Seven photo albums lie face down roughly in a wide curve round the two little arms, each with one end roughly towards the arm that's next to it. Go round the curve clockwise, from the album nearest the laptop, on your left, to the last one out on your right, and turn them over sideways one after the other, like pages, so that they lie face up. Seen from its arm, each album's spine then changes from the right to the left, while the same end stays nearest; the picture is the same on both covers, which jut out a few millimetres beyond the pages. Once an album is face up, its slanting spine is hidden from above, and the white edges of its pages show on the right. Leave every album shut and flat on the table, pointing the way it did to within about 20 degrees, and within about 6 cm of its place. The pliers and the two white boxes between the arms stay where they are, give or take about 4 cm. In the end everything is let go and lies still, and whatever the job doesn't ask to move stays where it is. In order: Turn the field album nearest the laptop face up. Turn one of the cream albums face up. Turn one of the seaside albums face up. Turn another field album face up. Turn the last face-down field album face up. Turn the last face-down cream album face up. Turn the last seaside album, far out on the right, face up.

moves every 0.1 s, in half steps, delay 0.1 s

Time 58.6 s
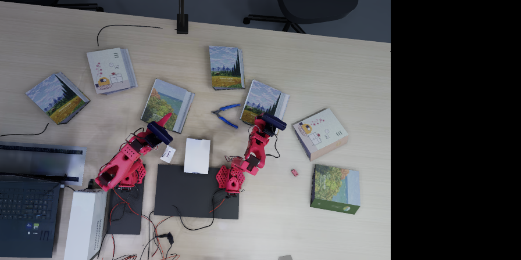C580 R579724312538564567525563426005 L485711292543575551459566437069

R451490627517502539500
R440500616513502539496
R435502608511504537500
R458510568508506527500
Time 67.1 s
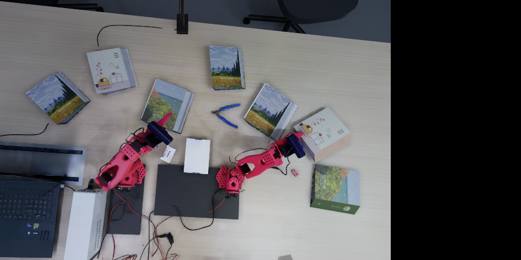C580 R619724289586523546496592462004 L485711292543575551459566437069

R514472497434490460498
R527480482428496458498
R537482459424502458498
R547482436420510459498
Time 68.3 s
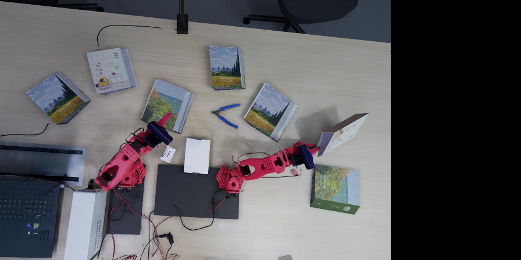C580 R628722276593521530536435433003 L485711292543575551459566437069

R499510514440482475498
R501512512446484475499
R503510510472490482514
R503508510495496492505
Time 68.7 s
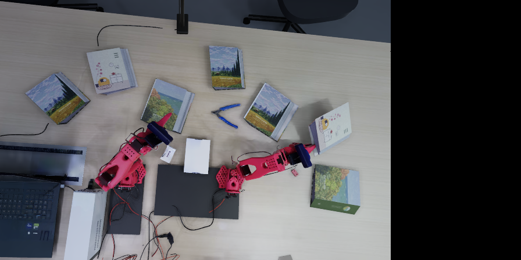C580 R628727277592522531531409472003 L485711292543575551459566437069

R501518510500498502500
R501526510499498508500
R501522508497498512500
R497524508495498516505
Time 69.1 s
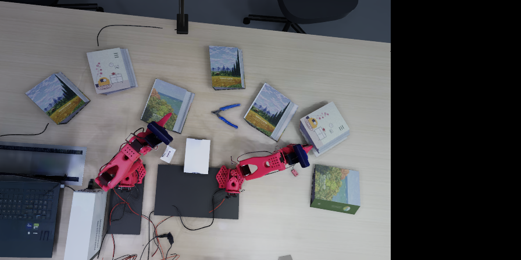C580 R628733277591527530535410476006 L485711292543575551459566437069

R480514502496498518506
R470500497495498516505
R455500494495498516500
R451496492497498510500
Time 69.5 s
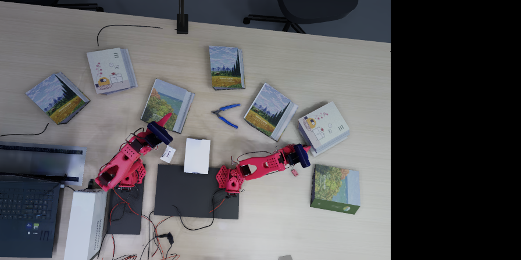C580 R624735276588538529545413479011 L485711292543575551459566437069

R466476499526512524500
R481456508552526540500
R501454516562536543495
R512468517562542545494
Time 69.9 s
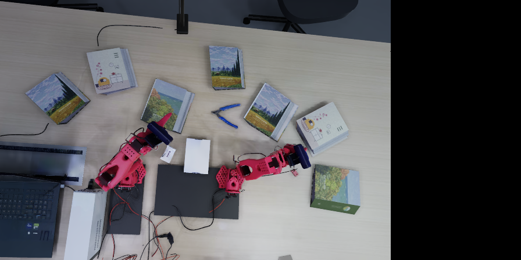C580 R619730274581551527558434452010 L485711292543575551459566437069

R528472522563544535492
R536474525564546525500
R530494523562544523500
R524510520560542521500
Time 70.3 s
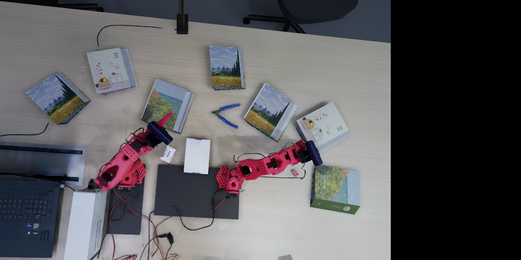C580 R624726277576559525544481412000 L485711292543575551459566437069

R518528519556538517500
R516540519551534514500
R507502511550534516514
R498462504550536518507
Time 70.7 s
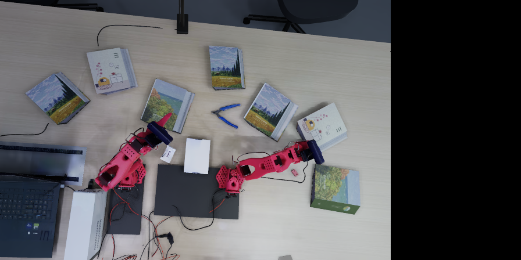C580 R629729278578557525515523404001 L485711292543575551459566437069

R494470503527520512505
R497488506506502501500
R497498508
R499496508
